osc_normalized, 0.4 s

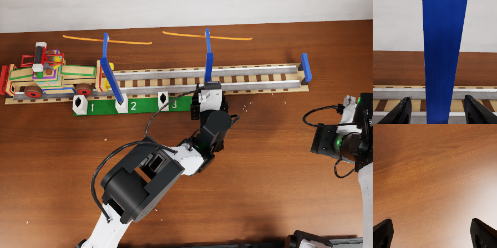R 250 -333 191, 36 -13 -92, -33 -94 0, 68. L 457 -52 114, 99 1 -14, 1 -100 4, 47. Camera 29 22 899, 37 -1 -93, -4 -100 0

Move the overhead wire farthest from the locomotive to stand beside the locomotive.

[0.000, 0.000, 0.000, 0.000, 0.000, 0.000, -0.46, 0.010, 0.003, -0.002, -0.011, 0.006, 0.003, 0.88]
